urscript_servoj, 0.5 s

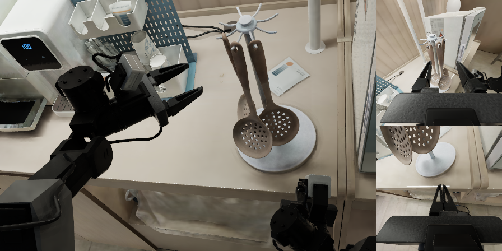R joints 62 140 -59 -40 -37 46, 332 62 80, 85 25 -47, 12 -95 -30, 0. L joints 8 96 -60 -23 -58 14, 383 237 407, 64 -76 -13, -77 -63 -11, 55. Camera -5 4 871, 50 36 -79, 22 -93 -29
servoj([1.0814, 2.4461, -1.0370, -0.6921, -0.6490, 0.8077]) # right
rq_move(255) # right
servoj([0.1379, 1.6777, -1.0439, -0.3985, -1.0145, 0.2463]) # left
rq_move(102) # left

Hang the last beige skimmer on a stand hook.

halt
